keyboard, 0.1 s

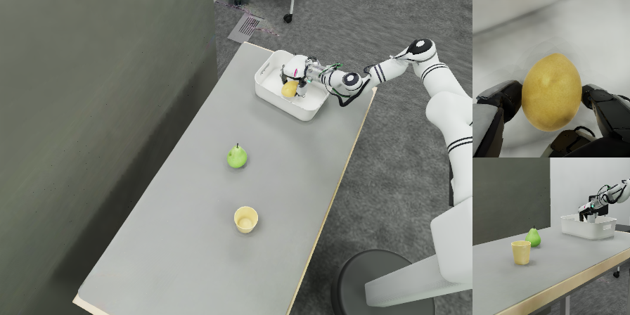R 234 1071 882, -1 100 9, -59 -8 80, 57, tips 32 29 155, 30 111 163, 7 68 91, -12 70 87, -32 71 81. Camera 1111, 1 88 47, 100 -1 0

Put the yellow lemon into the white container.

> x44
